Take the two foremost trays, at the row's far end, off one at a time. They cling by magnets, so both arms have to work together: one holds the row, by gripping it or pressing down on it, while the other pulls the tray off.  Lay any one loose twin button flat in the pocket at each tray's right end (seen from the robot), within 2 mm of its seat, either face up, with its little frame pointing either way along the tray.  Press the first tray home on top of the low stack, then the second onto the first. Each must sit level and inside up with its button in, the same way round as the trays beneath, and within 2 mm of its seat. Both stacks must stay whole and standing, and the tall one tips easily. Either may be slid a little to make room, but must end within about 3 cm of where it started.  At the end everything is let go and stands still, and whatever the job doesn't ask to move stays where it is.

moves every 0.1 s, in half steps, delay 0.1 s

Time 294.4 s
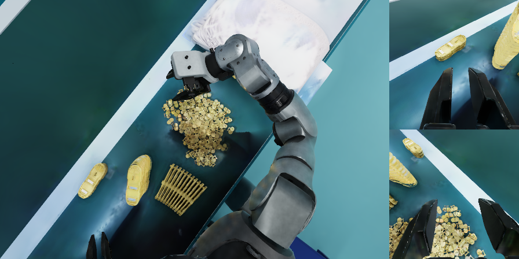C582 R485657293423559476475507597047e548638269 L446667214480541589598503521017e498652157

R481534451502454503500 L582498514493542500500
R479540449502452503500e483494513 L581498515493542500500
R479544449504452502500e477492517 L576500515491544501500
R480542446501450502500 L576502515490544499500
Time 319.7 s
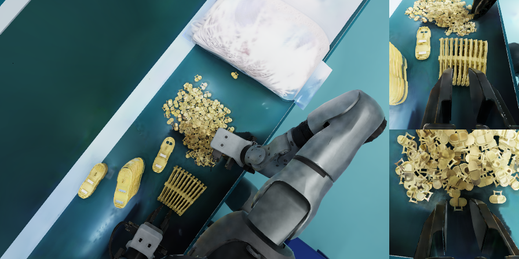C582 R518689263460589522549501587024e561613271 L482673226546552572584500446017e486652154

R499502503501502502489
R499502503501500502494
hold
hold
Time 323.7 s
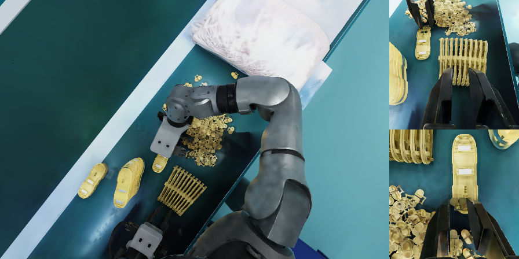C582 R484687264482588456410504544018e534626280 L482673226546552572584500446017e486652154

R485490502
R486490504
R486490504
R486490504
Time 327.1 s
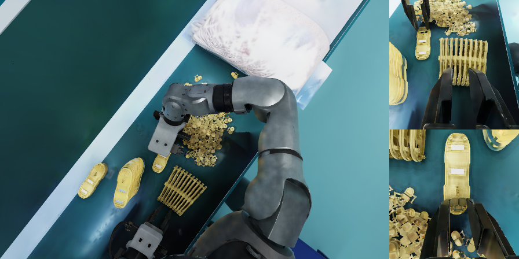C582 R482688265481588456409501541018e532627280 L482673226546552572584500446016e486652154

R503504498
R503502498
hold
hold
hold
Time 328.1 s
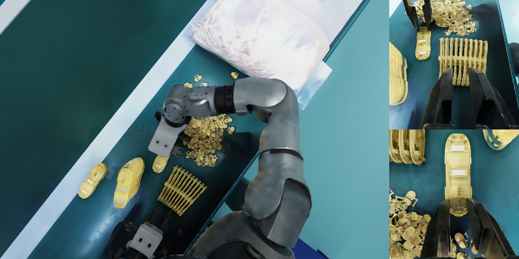C582 R482689265480588457410501544018e533627280 L482673226546552572584500446016e486652154

R500500504
R500498504
R502498506
R500498504
R500500504
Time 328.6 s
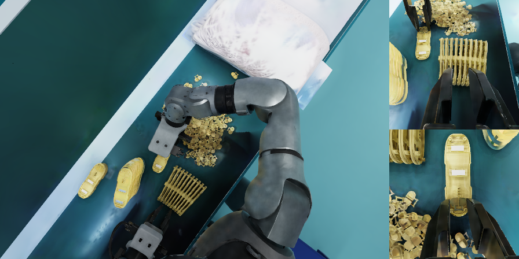C582 R482689265480588457411501545018e533627280 L482673226546552572584500446016e486652154

R500500504
R499498503
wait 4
R498500501500500500514
R498500501500500500507
R497500502
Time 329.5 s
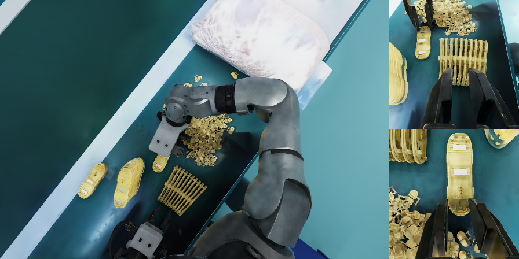C582 R483688265481588456411503545025e534627280 L482673226546552572584500446016e486652154

R495500503
R497500502
hold
hold
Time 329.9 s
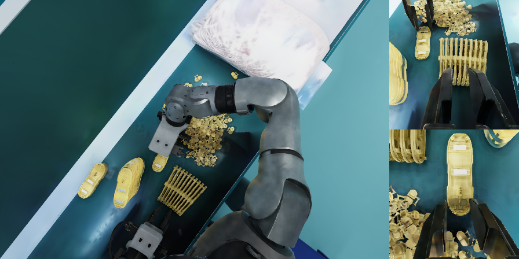C582 R482689265480588457411502545025e534627280 L482673226546552572584500446016e486652154

R496500498
R493500497
R493500500
R492500498
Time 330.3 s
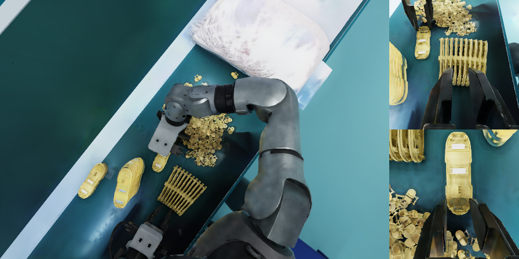C582 R482689265480588457411503546025e533627280 L482673226546552572584500446016e486652154

R492494498
R492486495
R485488488
R475490480
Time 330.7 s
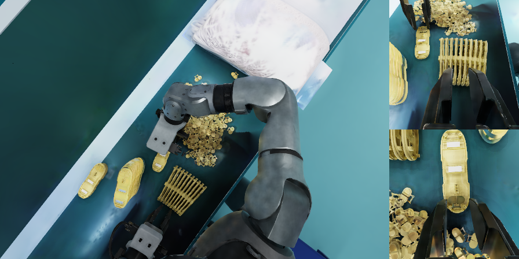C582 R481688266480589458412502547025e532627280 L482673226546552572584500446016e486652154

R478500483
R486508490
R497508499
R501502502
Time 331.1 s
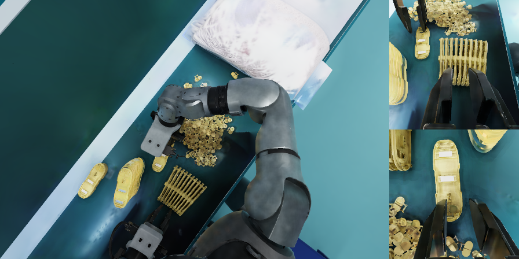C582 R478688265479588458412502547025e530628280 L482673226546552572584500446016e486652154

R503500505
R504500507
R505492504
R505484504
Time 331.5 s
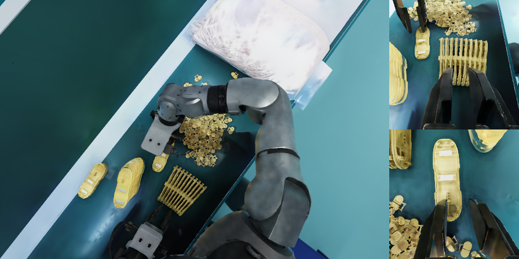C582 R478689266479588456411502546025e530628280 L482673226546552572584500446016e486652154

R507484493495500503500
R507486481490496506500
R506488475487496509500
R504490476487496509500
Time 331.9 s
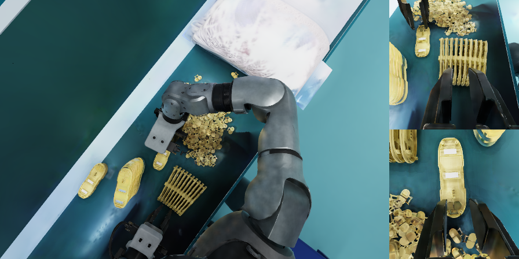C582 R481688266479587456412502547025e532627280 L482673226546552572584500446016e486652154

R502490477488496508500
R495490477483496511518
R492492477478496514518
R491494482481498512509
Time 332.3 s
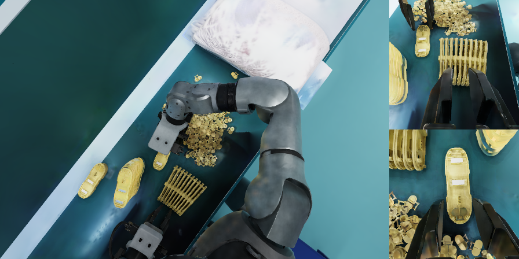C582 R481687264475583450411502546037e534627280 L482673226546552572584500446016e486652154

R494492487490498506500
R495492489495498503500
R497494488495496503500
R498494489
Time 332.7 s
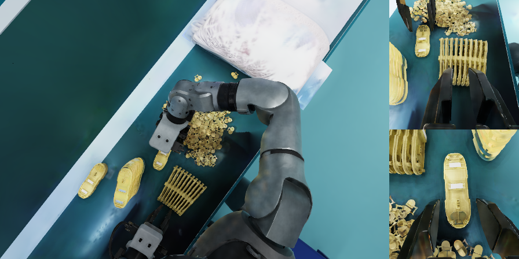C582 R481687263472580447412501547042e534628279 L482673226546552572584500446016e486652154

R498494489
R499496491
R498498494
R500498496
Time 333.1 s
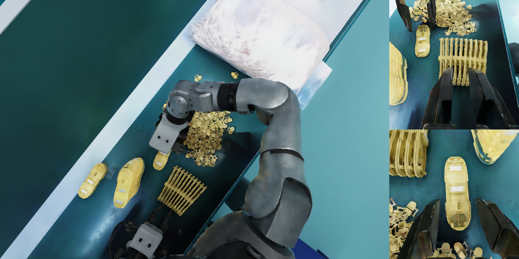C582 R480686262472579445411500546042e534628279 L482673226546552572584500446016e486652154

hold
hold
hold
R496508493501498502500
R492518488502494503500
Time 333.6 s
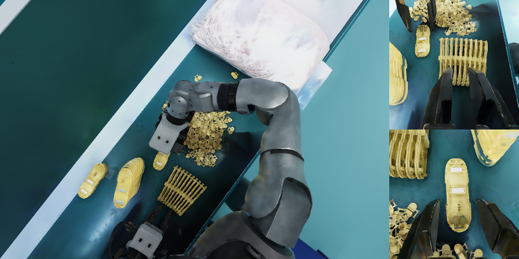C582 R480686262472578444411500545042e534629279 L482673226546552572584500446016e486652154

R494522490504494502500
R500526500504496500500
R502516503
R503510505
